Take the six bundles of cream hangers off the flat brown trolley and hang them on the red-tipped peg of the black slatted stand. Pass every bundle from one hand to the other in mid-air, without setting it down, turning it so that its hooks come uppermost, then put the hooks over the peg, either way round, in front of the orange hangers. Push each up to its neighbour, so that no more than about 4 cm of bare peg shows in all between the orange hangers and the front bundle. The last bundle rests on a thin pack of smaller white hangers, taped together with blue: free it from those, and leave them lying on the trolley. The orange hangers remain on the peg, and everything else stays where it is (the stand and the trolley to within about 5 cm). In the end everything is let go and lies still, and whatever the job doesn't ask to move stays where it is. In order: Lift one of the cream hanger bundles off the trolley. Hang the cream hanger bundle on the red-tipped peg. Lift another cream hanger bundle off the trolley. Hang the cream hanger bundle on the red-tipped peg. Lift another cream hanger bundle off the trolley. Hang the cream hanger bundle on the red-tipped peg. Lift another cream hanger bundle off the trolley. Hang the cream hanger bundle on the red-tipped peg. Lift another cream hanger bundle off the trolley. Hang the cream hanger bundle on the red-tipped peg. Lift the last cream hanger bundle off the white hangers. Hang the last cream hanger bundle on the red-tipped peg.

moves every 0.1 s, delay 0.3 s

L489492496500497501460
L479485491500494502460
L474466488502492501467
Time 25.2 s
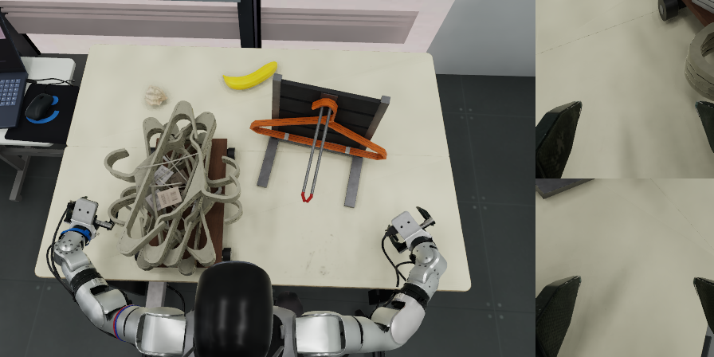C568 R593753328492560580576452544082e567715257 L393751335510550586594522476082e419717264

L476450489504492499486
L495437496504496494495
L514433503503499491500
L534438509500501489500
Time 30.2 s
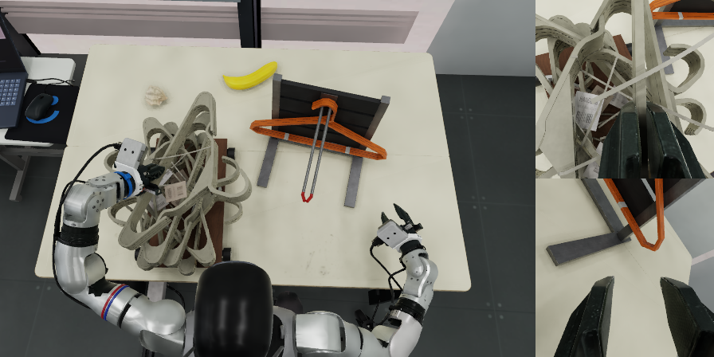C568 R575734329473526593560429537034e565717247 L448704340549566557586474457005e417686279

R459451491526487495500 L542488490497516483495
R459452489526487495500 L543487489496517482495
R459452487526487495500 L541488488495517483495
R459453485526487495500 L540487487495517483495e510500512
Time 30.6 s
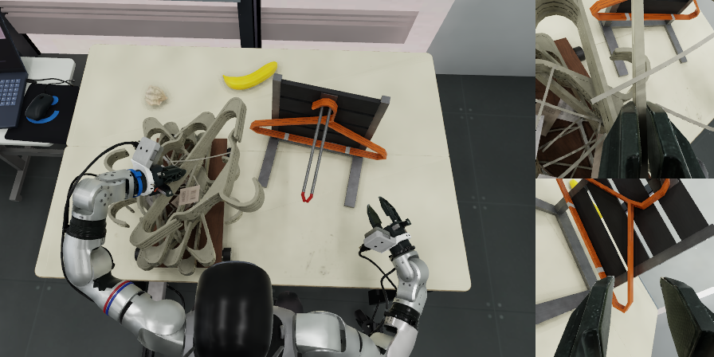C568 R561717327459499591551417523034e564719244 L460703337569558544571457445005e420687283

R457455483526487495500 L539489486495517483495e510501511
R457457482525487495500 L539490486494517483495
R455460481525487495500 L540492485494517482495
R454462481525487495500 L538493485495516483495
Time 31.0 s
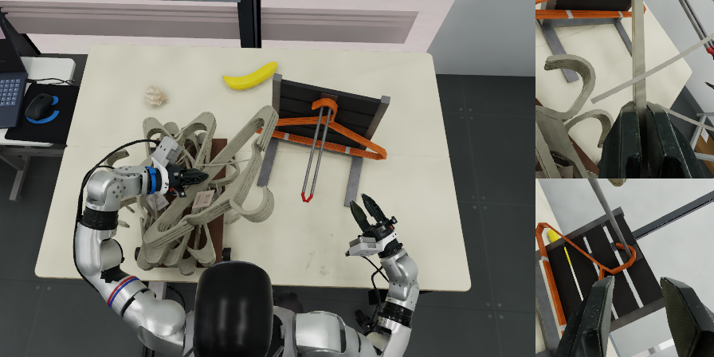C568 R547701322445476580544410503034e562722245 L473701333585547526551441438005e423689287

R452467480524487495500 L537496484495516482495
R450471480523487495500 L537498484495516482495
R451476480521487495500 L534499484496515483495
R453480481519488495500 L531500486497513484495
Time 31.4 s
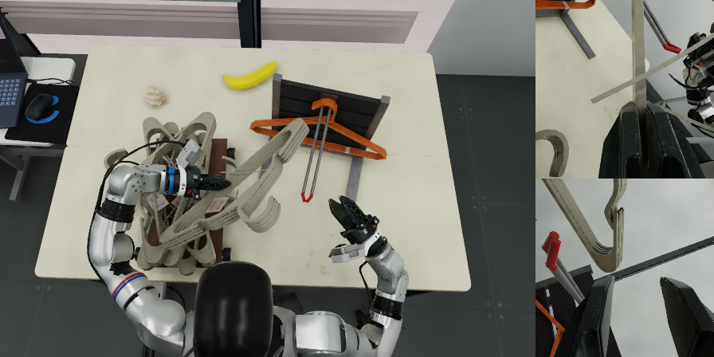C568 R532687316432459561539410482034e560725250 L486701328595531505527428436005e428693291

R470490488511492496500 L519498490498509489495
R485497494505496498500 L509495496500504494495
R495502499 L502494499501501497495
R497501499 L502493499501501498495
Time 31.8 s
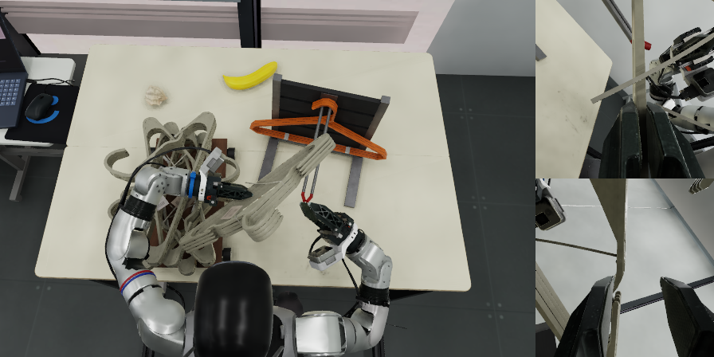C568 R517679310422452540536413465034e557727256 L497703323598514488504421439005e432698294

R498500499 L502493498
R498500499 L502493498
L502494498
L501495499
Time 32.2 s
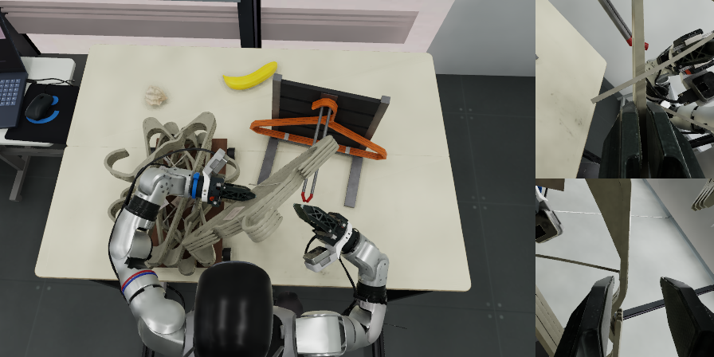C568 R516679310422452539535413465034e556727257 L497703323598514488504421438005e433699294

L501496499
L501497499
hold
hold
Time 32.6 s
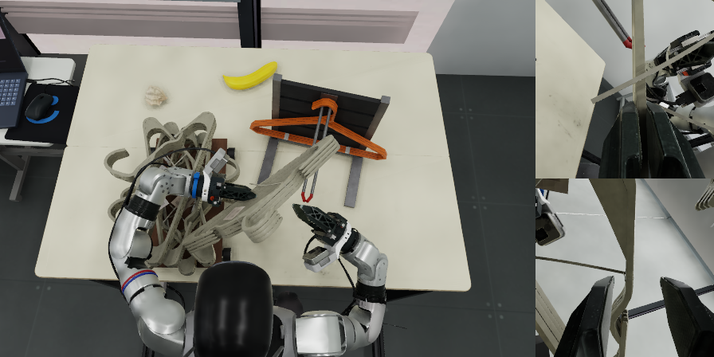C568 R516679310422452539536413465034e556727258 L497702323598513488503422438005e433699294

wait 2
R494497503
R488494506500499501500
R483491510
R480491512
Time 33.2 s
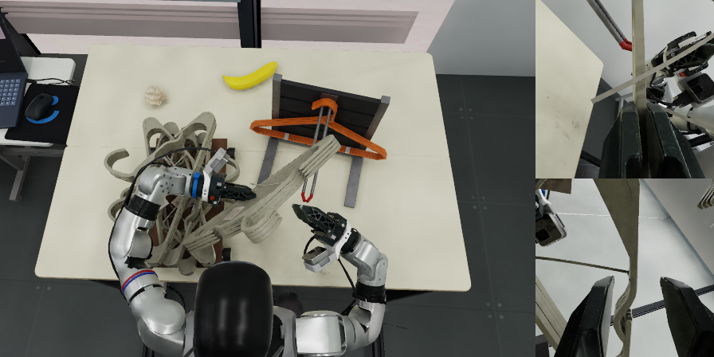C568 R515679309422451538537414465034e556728259 L497702323598512488502422438005e433699294

R483493511
R487496509
R494499506498502499466
R497501504498501499466
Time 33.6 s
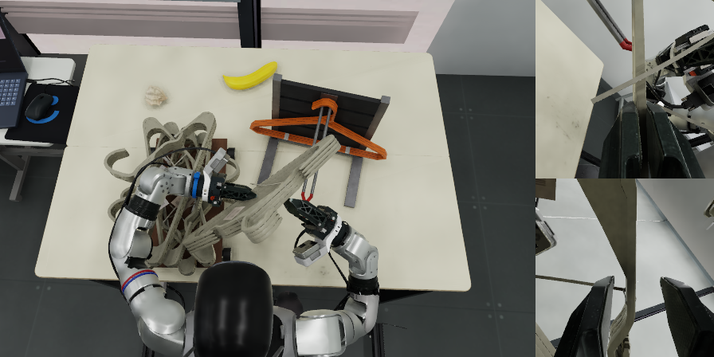C568 R509674312422450537538415465034e554728263 L497702323598512488502422438005e433699294

R499501502499501500480
R500500501500501500495
R500500501500501500495
R501500501500500500495
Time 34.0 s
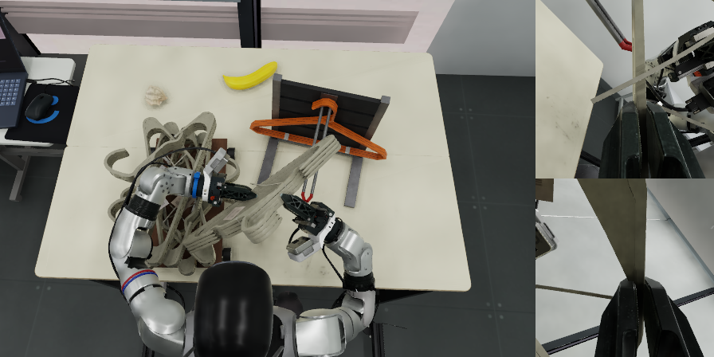C568 R507674313422451538537414466005e553728265 L497702323598512487502422438005e433699294

L500501500500500500531
L500501500500500500531
L500501500500500500523
L499502500500500500506
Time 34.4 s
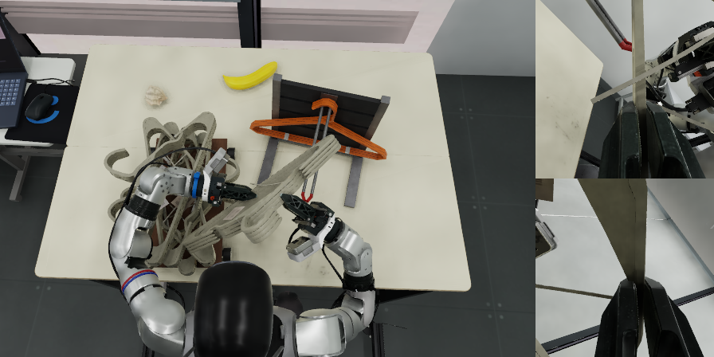C568 R507674314422451539537414466005e553728265 L497701323598512487501422438021e433699294

hold
L499502501
L499503501
L488498507
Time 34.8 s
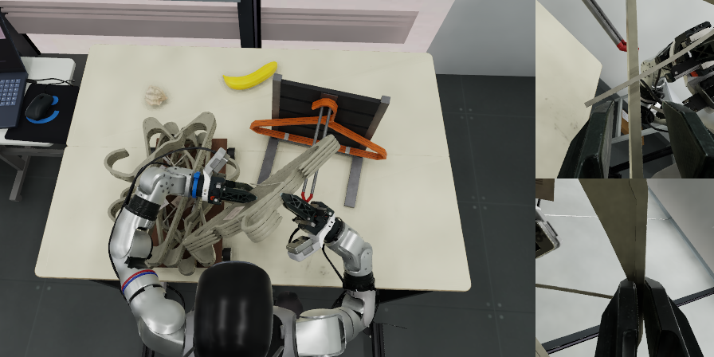C568 R507675314421452539537413466005e553728265 L497701322599511487500422438035e433699294

L477492513
R512493494500502504495 L471490519502495506500
R524487488500504507495 L470492520505490510500
R534484480499507509495 L474499519507485514500
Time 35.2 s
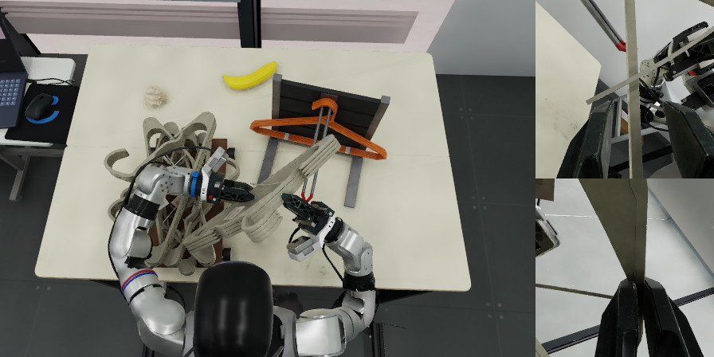C568 R507674314422451538537414466005e554728264 L494699324599511487500422437035e432697294

R538484475499509510495 L479503519509483516500
R535491472497510507495 L483505519510482516500
R530498471496510505495 L483507519511482516500
R522509475493512501495 L482508520511482516500
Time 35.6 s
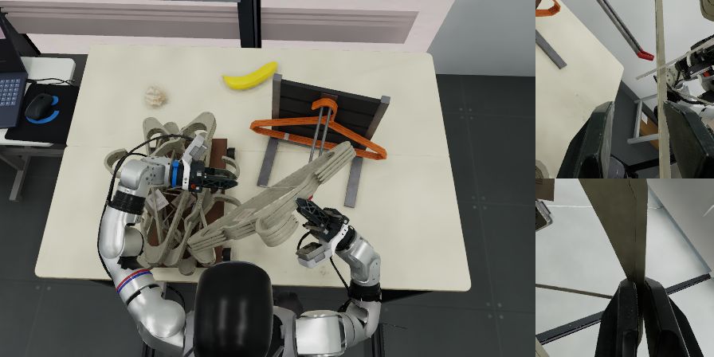C568 R517671309429445545542417464005e555728257 L485699331596526503522429433035e430691293

R517516479491513498495 L482508521511481516500
R512526489488515494495 L481508521511481516500
R510532497486516492495 L480508521511481516500
R510542510485518491495 L479507520511481516500
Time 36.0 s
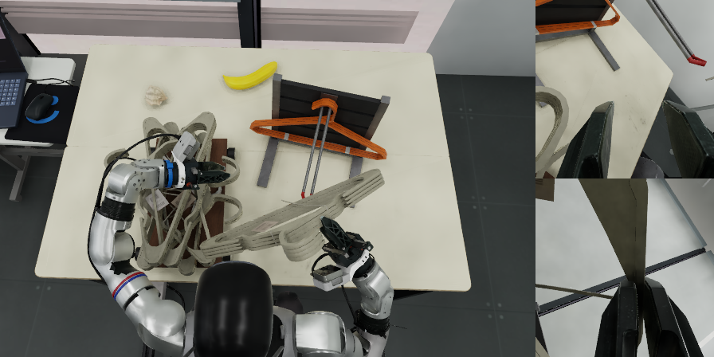C568 R528674300440449562538414466005e553728240 L478703339584545531553448433035e426691290

R511549519483519490495 L479507519511480516500
R511555524483519489495 L478506516511480516500
R511559525482520488495 L478505515511480515500e499514498
R510559522483520488495 L477505512510479515500e500516498
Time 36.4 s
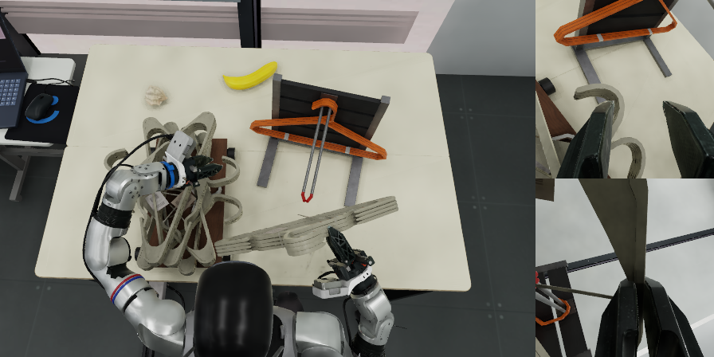C568 R532685302450462578527408473005e547729231 L472707345566554552573466441035e424693288

R508558519483520489495 L477504510510479515500
R504550516486519493495 L477505506508479515500
R501532510491512496495e475504499 L487503503505487509500e501509499
R497514504496504497495e493499496 L494501501502494503500e502506500
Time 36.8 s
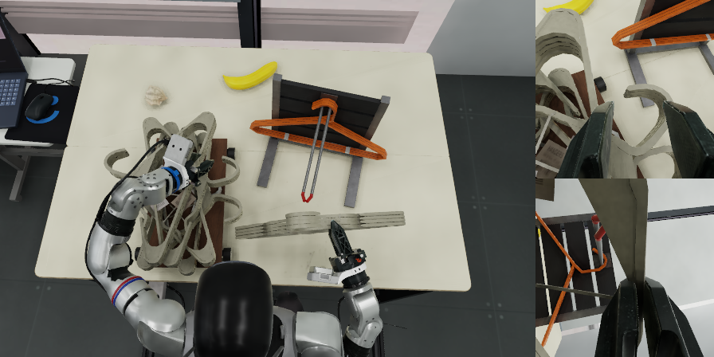C568 R536703311469483593511402486005e538732230 L465710349540558571590488458035e424697287

R495503501e506496493 L497499501e501503500
R496502499e507495492 L497499500e500501499
R497513504498506501495 L491505500502493505500
R497512504498506501495 L492505500502493505500
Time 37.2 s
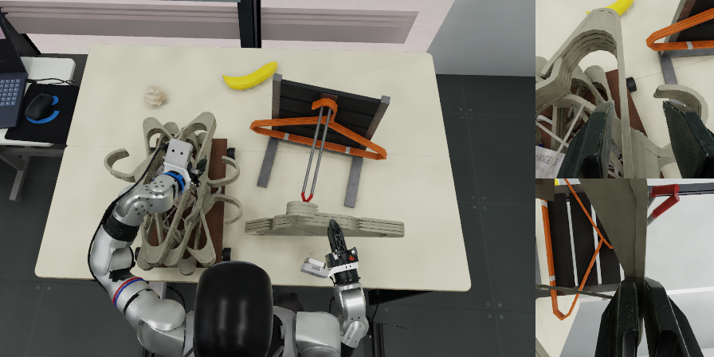C568 R537711313478491597507401492005e530733230 L463711350529557577594496467035e424699287

R497509503498504500495 L496502500501496503500
R496502501
R497501500
R497500500
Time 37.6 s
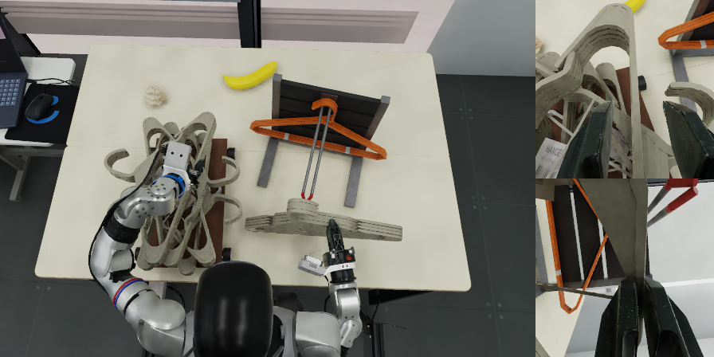C568 R538714315484492598508401493005e529733230 L461712350522557579596501473035e424700287

R497500499
R498500499
hold
hold
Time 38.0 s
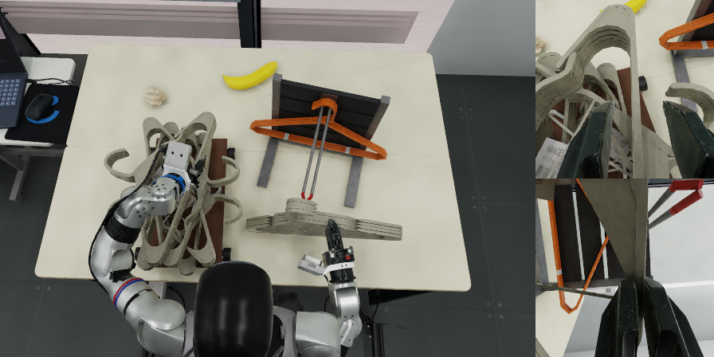C568 R537714315484492598507400494005e529733230 L461712350522557579596501473035e424700287

hold
hold
hold
hold
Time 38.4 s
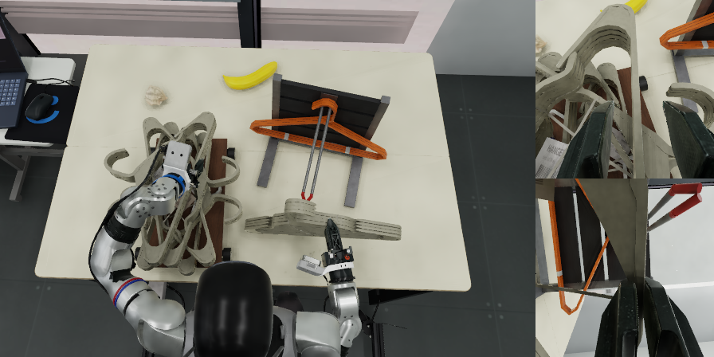C568 R537714315483492598507400494005e529733230 L461712350522557579596501473035e424700287

R503502513499501501495
R505503525499502502495
R510508542498503505495
R512514550497504507495
R514519561497504510495 Le504507502
R515524566496504513495 Le505508503
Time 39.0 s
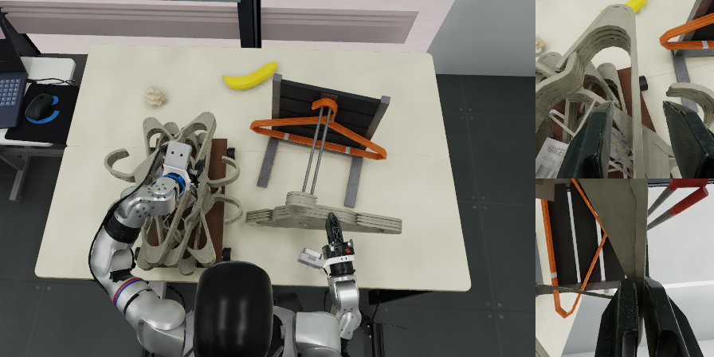C568 R539714324485490598510401492005e531736240 L461712350522557579596501473035e424700287

R515526570497504515495
R514529570498504517495 L497500501
R510528566499503517495
R507526562500502516495
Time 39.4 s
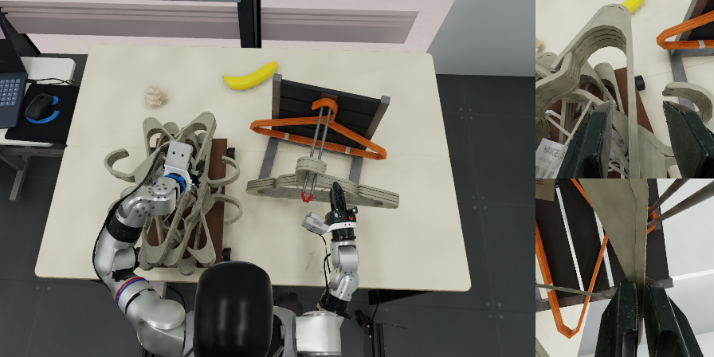C568 R544718344491489599523403492005e533737257 L461712350522557579596501473035e425701287

R504520552500501512495 L501508501496500501500
R502515545500500509495 L501514503492500502500e510503509
R501509533500499505495 L501521504491500502500e511505508
R500505525 L501525503492500502500
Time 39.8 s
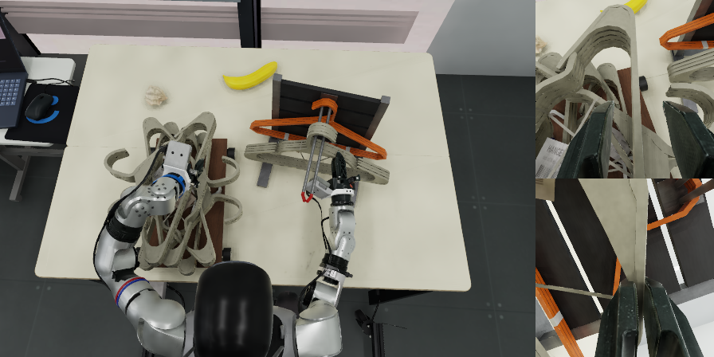C568 R548727368497487599541409489005e537730277 L461713350521559578596501473035e426702288

R499503513 L499519503496499502500
R498502506 L502517502497500501500
R497500503499499500529 L502509501498501501464
R498500502499499499529 L502504500499501500464
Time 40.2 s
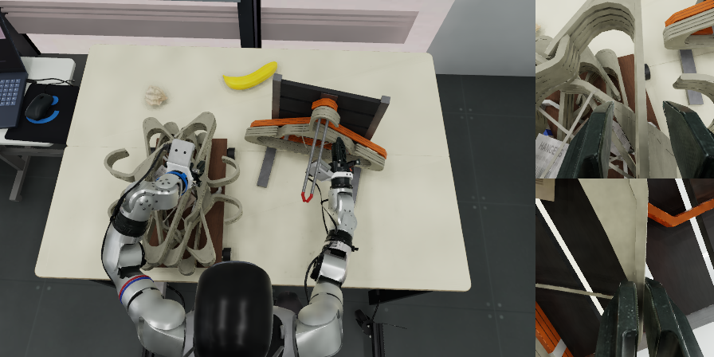C568 R549728375497486599544411488005e540723286 L460719351519565574597501474035e428703290

R498499502499499499522 L503501500499501500478
R497497503500499500505 L502500500500500500495
R497495503 L502500500500501500495
R498496502 L502500499500501500495
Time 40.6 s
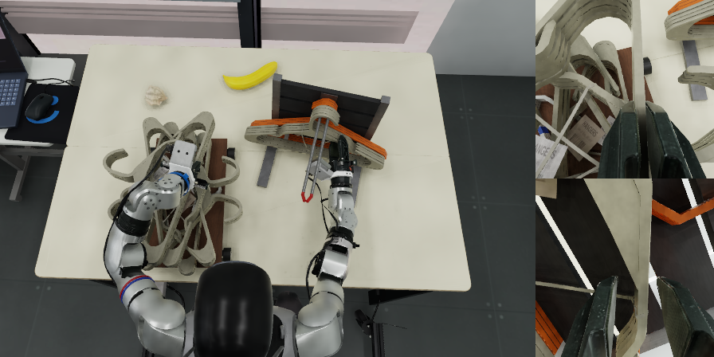C568 R549729375497487599544411489033e540721287 L461722352519566572597501474005e429704290

R499497501 L502500499
R496497486 L502490502
R493498472 L501480504
R497485462502495499500 L504466510507502503495
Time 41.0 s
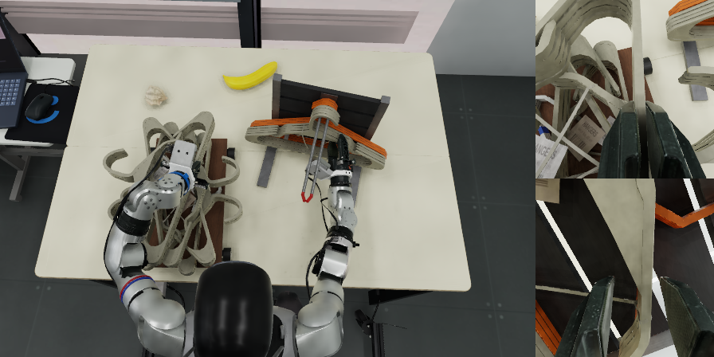C568 R548729376497487599544411490034e539723285 L461722352519566573597501474005e429703290

R502473463501489498500 L507460514513504506495
R505459468502484497500 L511463514518507512495
R506453472502482497500 L515468512520509516495
R505446477502484496500 L520475508520510520495
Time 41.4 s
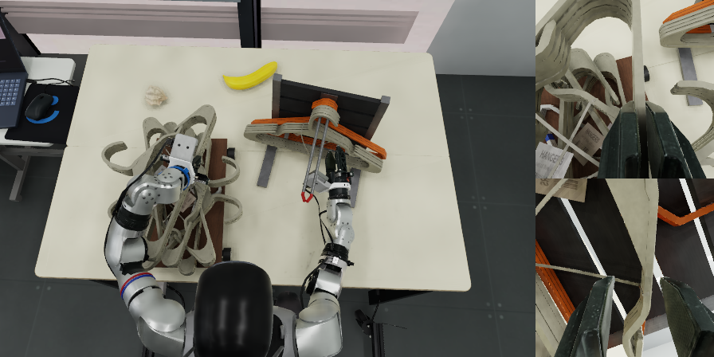C568 R547729365491490599543410495034e539730276 L463713354520563575596505471005e430700292

R502445480502485496500 L523478507520510520495
R492443484501486496500e520487504 L525481504520509521495
R486443486501487496500e518485509 L525484502520508521495
R472449488499486497500 L526485500521508520495
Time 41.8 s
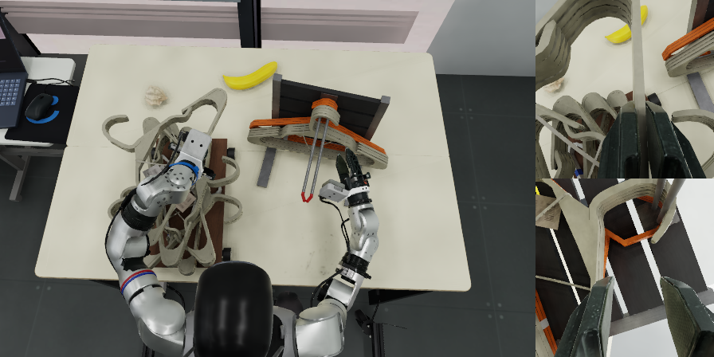C568 R548712356471491595536407502034e545729273 L469705357518549585587531463005e433696295

R462454490498485497500 L525485500522508520495
R452462490497485497500 L526486498523508519495
R446469491496485496500 L527487497524509518495
R439476490495484496500 L527488495524509517495
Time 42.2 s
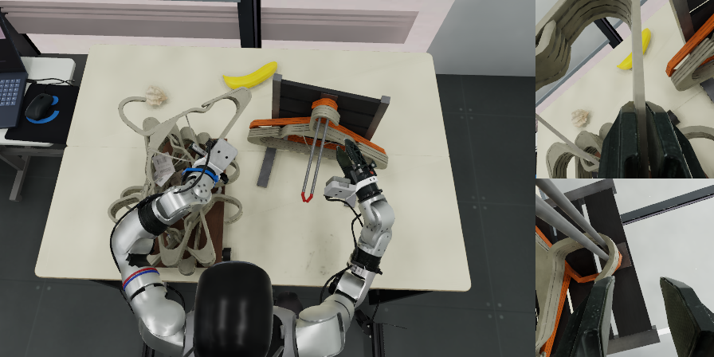C568 R540692353455492589529404506034e549724277 L478703356519535592572559463005e435695296

R434479490494484496500 L526488495525509517495
R432483487493484496500 L527489493526509516495
R433485486493485496500 L525490492526509516495
R439488486493487496500 L524490490525509515495
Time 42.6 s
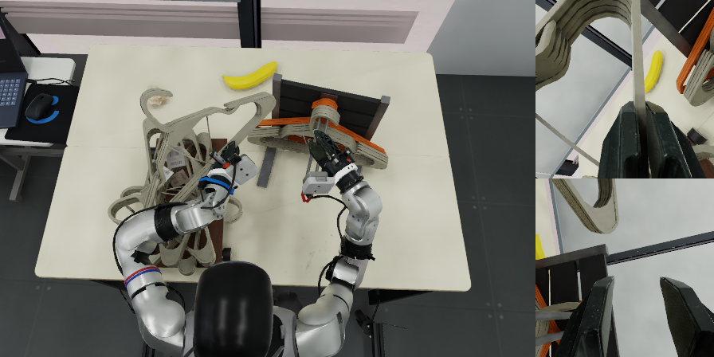C568 R515679348436498577519403514034e545718287 L488702353526514596550582474005e438695298

R443490487493489496500 L522489490524509513495
R466497493494494497500e490487510 L514490494516506508495
R486502499496498499500e499494503 L507490498510503503495
R500505503497501500500 L502490500506500500495
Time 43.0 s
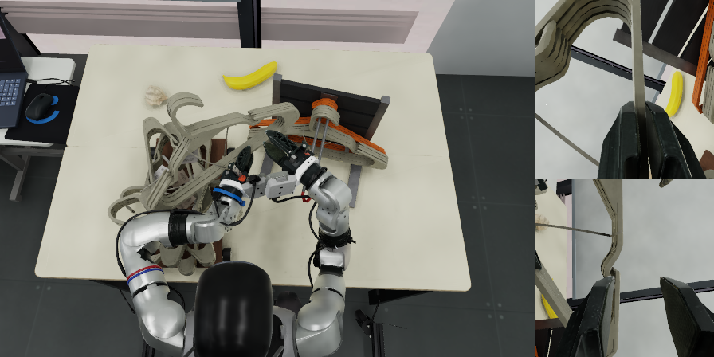C568 R494672342424505565511403521034e539713293 L496702350536497593533594490005e440695298

R499502501 L501489501505500499495
R501502502 L500489501504500498495
R502502502 L499489502504499499495
R502502502 L499491501503499499495
